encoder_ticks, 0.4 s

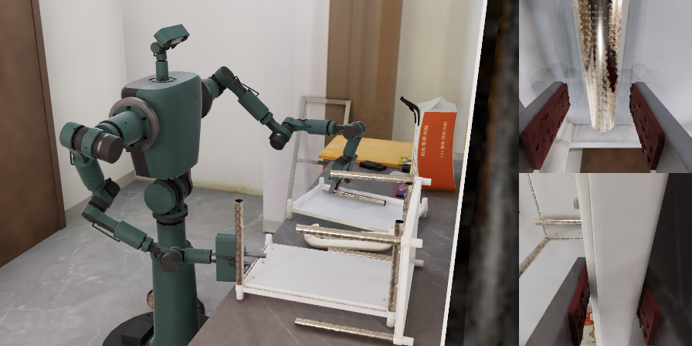R joints 78 -123 92 73 135 -27 97, 387 -125 38, 98 22 0, 0 0 -100, 21. L joints -132 -75 117 -60 -30 114 -4, 467 504 58, -33 6 -94, -19 -98 1, 36. Camera 942 -1676 929, -32 88 -34, 94 34 0
2934,644,3090,2881,3584,1739,3156,21,551,1199,3377,1360,1704,3346,2002,36

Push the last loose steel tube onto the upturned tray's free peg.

2934,644,3090,2881,3584,1739,3156,0,557,1195,3381,1382,1709,3321,2008,0
